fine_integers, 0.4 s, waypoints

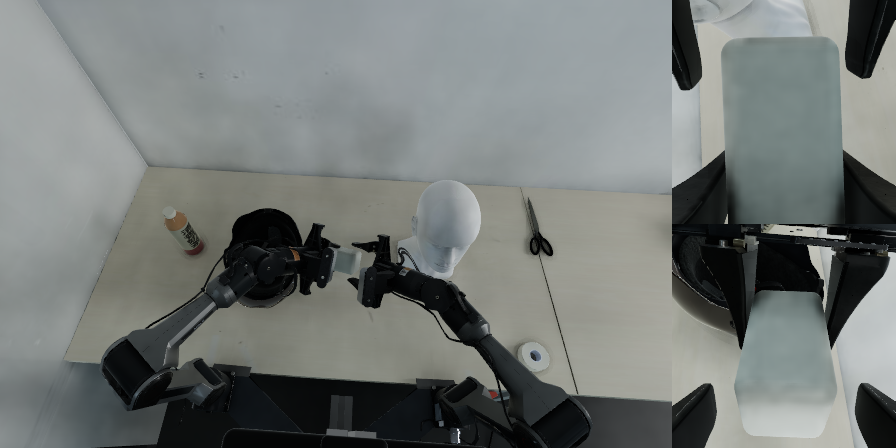R 260 -38 272, 49 71 -50, 76 -6 65, 79. L 278 19 257, 43 -62 -66, -76 15 -63, 51. Camera -85 -1 1012, 52 2 -86, 6 -100 2
26016,-3811,27180,-16405,-21086,-15295,7946,27799,1918,25663,-15734,23761,-12882,5081

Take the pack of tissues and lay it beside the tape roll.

26579,-2856,26626,-16511,-20770,-15519,3894,28249,1699,26777,-15694,23544,-13323,1056
